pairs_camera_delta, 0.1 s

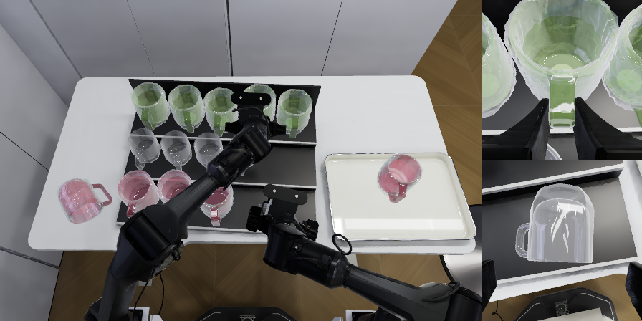R 95 139 764, 11 -2 99, 97 23 -10, 99. L 41 -100 853, 9 -31 95, 100 6 -7, 18. Camera 881, -2 -46 -89

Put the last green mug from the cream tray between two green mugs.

R: position x=-1 y=+0 z=+6 rotation rx=+0.9 ry=-0.1 rz=-0.6 grip=+1 | L: position x=-2 y=+6 z=+11 rotation rx=-0.9 ry=-1.1 rz=-0.2 grip=-18
